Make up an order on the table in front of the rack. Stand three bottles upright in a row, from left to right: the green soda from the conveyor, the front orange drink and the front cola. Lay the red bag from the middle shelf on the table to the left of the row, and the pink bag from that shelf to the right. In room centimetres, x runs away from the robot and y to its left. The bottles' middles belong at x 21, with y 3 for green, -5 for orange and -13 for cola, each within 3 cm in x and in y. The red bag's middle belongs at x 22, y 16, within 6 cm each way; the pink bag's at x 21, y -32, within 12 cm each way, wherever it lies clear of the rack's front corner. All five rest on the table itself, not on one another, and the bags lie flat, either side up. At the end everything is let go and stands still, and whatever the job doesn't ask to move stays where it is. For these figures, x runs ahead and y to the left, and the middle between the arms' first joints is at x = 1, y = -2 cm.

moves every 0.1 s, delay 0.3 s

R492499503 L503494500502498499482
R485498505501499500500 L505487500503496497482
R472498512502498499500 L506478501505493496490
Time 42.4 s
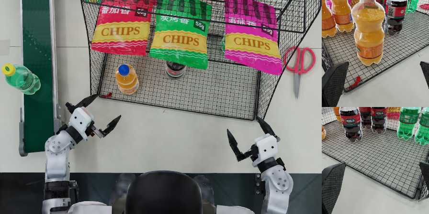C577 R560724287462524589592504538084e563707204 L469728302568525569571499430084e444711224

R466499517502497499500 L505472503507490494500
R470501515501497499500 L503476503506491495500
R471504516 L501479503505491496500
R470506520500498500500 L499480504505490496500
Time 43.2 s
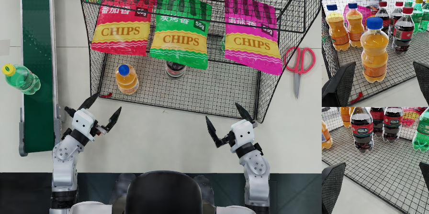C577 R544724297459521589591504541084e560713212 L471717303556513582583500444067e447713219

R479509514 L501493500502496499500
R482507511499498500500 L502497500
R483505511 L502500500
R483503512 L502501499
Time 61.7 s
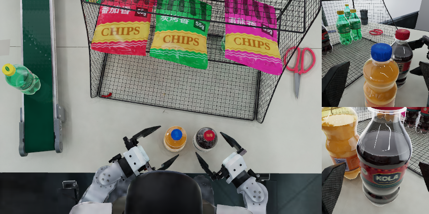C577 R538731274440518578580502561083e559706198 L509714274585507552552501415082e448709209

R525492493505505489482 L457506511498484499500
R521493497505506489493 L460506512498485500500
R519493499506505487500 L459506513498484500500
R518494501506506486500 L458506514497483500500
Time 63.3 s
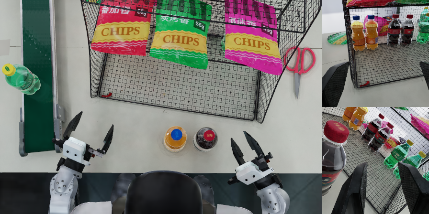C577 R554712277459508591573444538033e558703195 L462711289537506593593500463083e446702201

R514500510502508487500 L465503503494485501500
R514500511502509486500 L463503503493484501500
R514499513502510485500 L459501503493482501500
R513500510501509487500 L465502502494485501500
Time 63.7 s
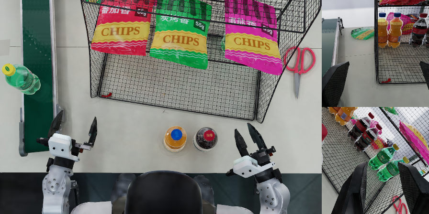C577 R555708282466505594566430528033e558706198 L451710292520510598598499480083e445701201

R513500511501510487500 L463502501494484500500
R513500514502510485500 L458502501494482500500
R512501512501509487500 L463503500494484501500
R512502513501510486500 L460504499494483501500
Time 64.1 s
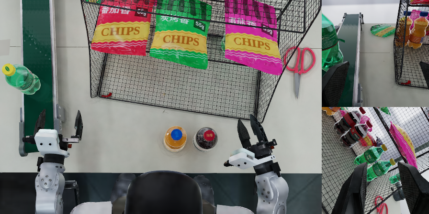C577 R557705287472503596556420519033e558708201 L440709294503514599600499497083e443701202

R512502514501510486500 L458505498494483500500
R511502512500509488500 L462504498495485500500
R512503513500510486500 L468505497496487500500
R512501514500511484500 L473505497496489501500
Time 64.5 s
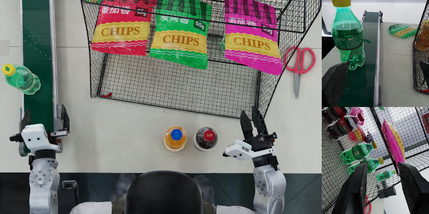C577 R558702292480501598544411510033e558711205 L430708296486517598599498515083e442702205

R511502512500510487500 L479505496496492501500
R512504509499509488500 L485505495496495501500
R512505508498508489500 L489504495497497501500
R512504508498508489500 L491504496497497502500
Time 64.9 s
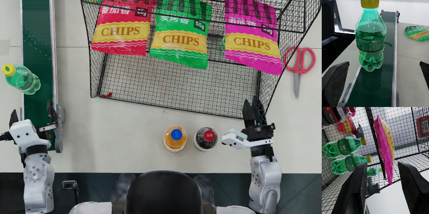C577 R559699298487499599529404502033e558713210 L422708297474519595596497527083e441703208

R512505507498508491500 L492504496497497502500
R511505506498507491500 L492504496497498502500
R511504505498507491500 L493504496497498501500
R512505505497507491500 L493504496497498501500
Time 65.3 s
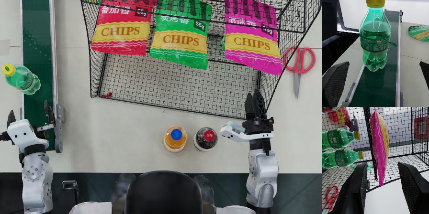C577 R560697301493498600518402499033e559714214 L420708297473519594596497528083e440703208

R512505504497507491500 L493504496497498502500
R511506502497506494500 L493504496497498502500
R510508500497505497500 L493504496497498502500
R509508499498504499500 L493504496497498501500
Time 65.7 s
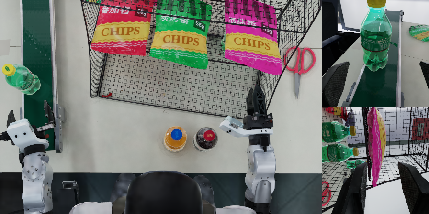C577 R560695304497497600508400498033e559715217 L420708297472520594596497529083e440703208

R509507499498503499500 L493504496497498501500
R509507499498503499500 L493504496497498502500
R509508499497504499500 L493503496498498502500
R510508499497504499500 L493503496498498502500
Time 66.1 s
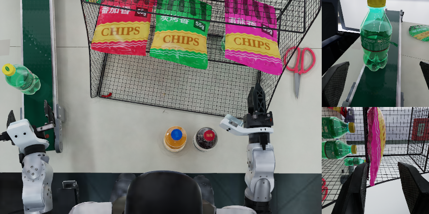C577 R561695304498497600505400497033e559715218 L420708297472520594596497529083e440703208

R509508499497504500500 L493503496498498502500
R509508499497503500500 L493504496497498502500
R509508499497503500500 L493504496497498502500
R509508499497503499500 L493505496497498501500
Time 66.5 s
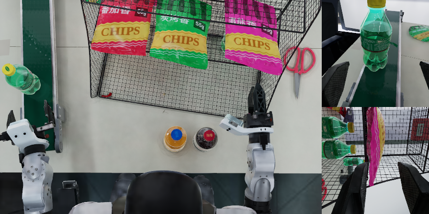C577 R561695304498497600505400497033e559715218 L420708297472519594596497529083e440703208

R509508499497504499500 L493504496497498501500
R510508499497504499500 L493504496497498502500
R513510506497504500500 L490505500497498502500
R515511513497505500500 L487506505497498502500
R517512518497505500500 L484508509497498502500
R517513518496505499500 L483510509496498502500
R515513516496505499500 L481511511496497502500
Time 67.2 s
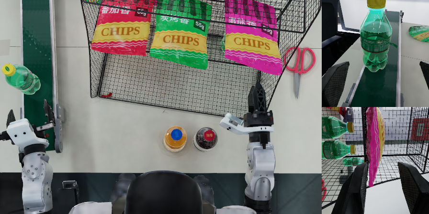C577 R561695306498497600505400497033e560715219 L420708298472519594596497529083e440703209

R513512514496504499500 L481511513496497502500
R511511512497504499500 L481512515496497502500
R511510512497504499500 L482512514496498502500
R510508510497504499500 L483512514496498502500
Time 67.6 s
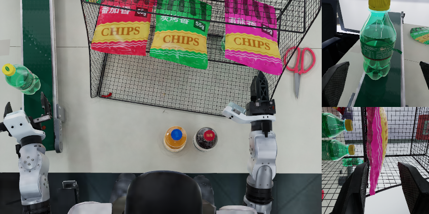C577 R563696313499497600505400497033e561715226 L417709304473519594596497528083e438704215

R511506507497504499500 L483510515497498502500
R511504505497504499500 L484510515497498502500
R511503505497504499500 L483510514497497502500
R510503506497504499500 L485509512496497502500
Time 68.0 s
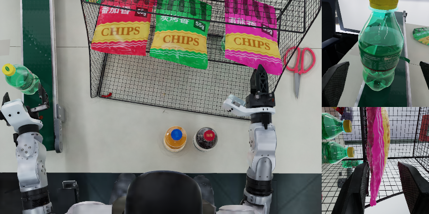C577 R563696316499497600505400497033e561715230 L414711310473519594596497528083e437705222

R510504507497504500500 L485509511496498502500
R510505508497504500500 L487508508497498503500
R511505509497504499500 L487507506497498503500
R511507506497504499467 L489504502498498502462
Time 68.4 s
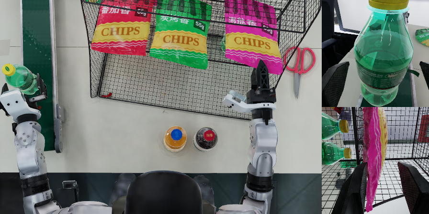C577 R563694319499497600505400497033e562714233 L412713318473520594596496528083e437706229

R511508502497504499467 L491504499497498502462
R511508500497504499481 L492502497498498502475
R511507499498504499500 L493502498498498502485
R511507499498504499500 L493502498498498502485
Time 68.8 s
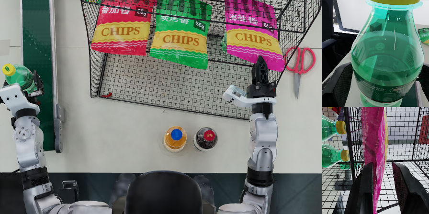C577 R563694321499498600505400498011e562714235 L410715320472520594596497529066e437705232

R511507499498504499500 L493502498498498502485
R511507500498504499500 L493502497498498501490
R511500500498504499500 L493495497498498501490
R510492500498503500500 L494488497
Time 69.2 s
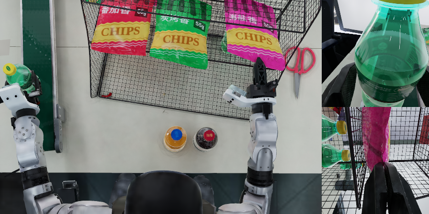C577 R563694321499498600505400498000e562714235 L410715320472520594596498529061e437705232

R508485495501503500500 L494479497
R507480490505503501500 L495471498
R506483485508504501500 L495470500503499502490
R505490484509504501500 L495476500503499502490
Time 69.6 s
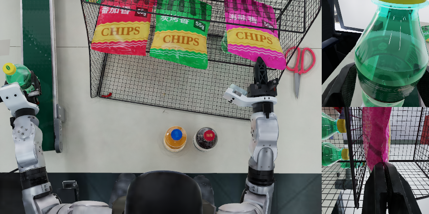C577 R564693321500500600503400500000e563714235 L410714320472524593596499529061e436705232

R505493485509503501500 L495482500
R504494487508503500500 L495483500503499501490
R504495489507503500500 L495483500503499501490
R505497493504503500500 L495485500503499501490
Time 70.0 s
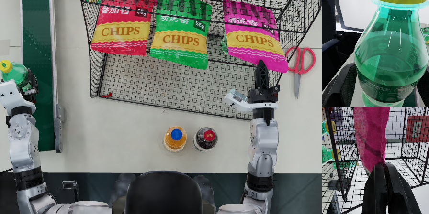C577 R563688317500492600504400492000e562714233 L410709319472525593596499529061e434703232

R504498494503502500500 L495486500503499502490
R504498493504502500500 L495487500503499502490
R504498491505502500500 L495487500503499502490
R503499492504502500500 L495487500503499502490
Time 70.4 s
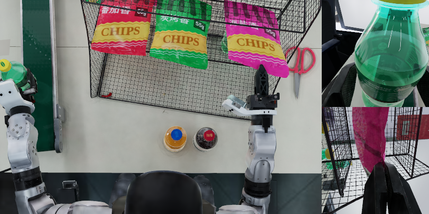C577 R562687314501484599504401484000e560715229 L410708319472525593596499529061e434702232

R504499495502502499500 L495487500503499502490
R504500498 L495488500503499502490
R505501499 L496490500503499501490
R505501499 L497494500
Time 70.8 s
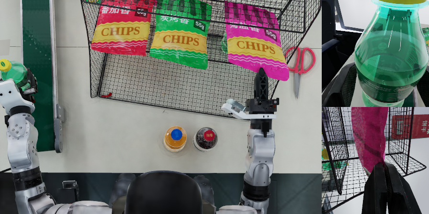C577 R562686312501480598505402480000e560716227 L410708319472525593596499529061e434702232

R505501499 L498495500
R505501499 L498496501
R505501499 L498496501
R505501499 L498496501
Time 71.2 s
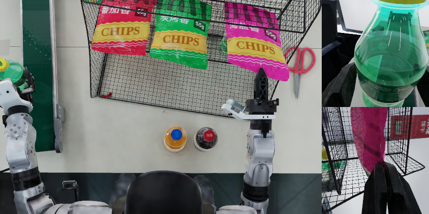C577 R562686311501479598504402479000e559716227 L409706319471523593596499530061e433702232

R505502499 L498497500
R504502499 L498497500
R503501499 L498497500
R503501500 L498497500
R503501500 L498497500
R503501500 L498497500
R503501500 L498498500
R502501500 L498498500
R502501500 L498498500
R502501500 L498498500
L499497500
L499498500
L499498500
L500498500
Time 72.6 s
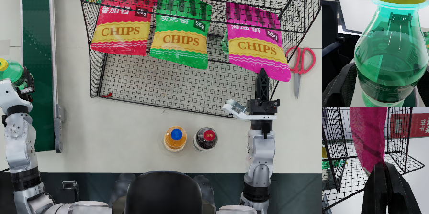C577 R563686311502479598503402479000e560716226 L409705319471522593595499530061e433702232

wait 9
R499498491504499500500 L507500497500502500490
R497495482507498501500 L514499494500505500490
R495492469511495501500 L523500491500508500490
R493488461514493502500 L527502489499510499490
R492489463513492501500 L526502490500509499490
R493490462513492502500 L527503489500510498490
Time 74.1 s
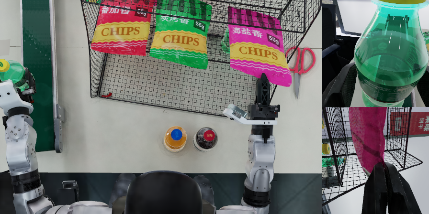C577 R563687307502476597503403476000e559715222 L411704318474521594596500527061e433702230

R494493460512491502500 L528504489500510498490
R495496457511491503500 L530504488500511499490
R496494471509493502500 L521502492501507499490
R500497471507495503500 L521503491501508499490
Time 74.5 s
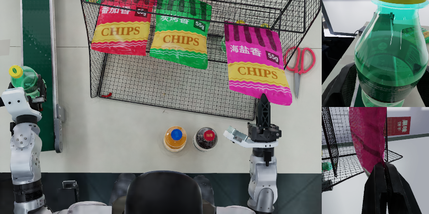C577 R562686294496464593505407465000e558713209 L420705314485522596599501515061e434702225

R505503467507496503500 L523505489500509498490
R508507459506496503500 L529508486499511499490
R506503472505497502500 L520506491500507499490
R510506474504501502500 L521506491500508499490
